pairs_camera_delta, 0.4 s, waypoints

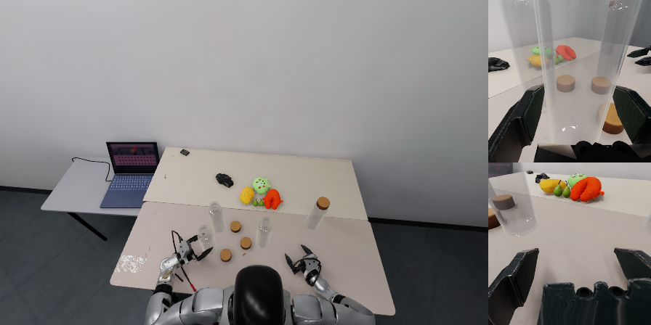R 220 386 958, -45 -50 74, 89 -34 31, 81. L -156 329 914, 81 -43 40, 59 62 -52, 63. Camera 1017, 0 -64 -77

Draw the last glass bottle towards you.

R: position x=+68 y=-31 z=+18 rotation rx=+2.2 ry=+5.8 rz=+7.5 grip=+1 | L: grip=-41
